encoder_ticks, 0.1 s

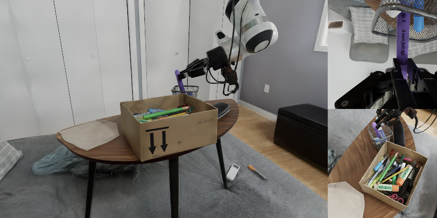R joints -9 18 7 -110 84 132 -125, 717 116 159, 52 74 -42, -85 51 -14, 17. Camera 36 595 309, 82 -48 -32, -52 -86 -4
1941,2251,2132,795,3001,3546,630,17

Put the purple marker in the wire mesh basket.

1936,2271,2135,810,3010,3524,612,0
